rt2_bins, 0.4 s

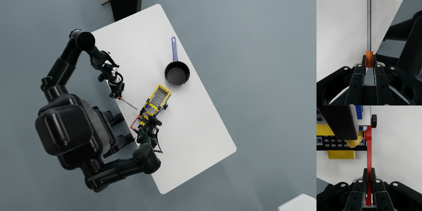R 286 -145 84, 3 2 -100, 48 -88 0, 7. L 223 144 76, -15 -41 -90, -83 -44 33, 15. Camera 320 -207 1512, 7 13 -99, 88 -47 0

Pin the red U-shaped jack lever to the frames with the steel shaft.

0 136 132 119 128 128 128 255 128 128 128 128 128 128 255
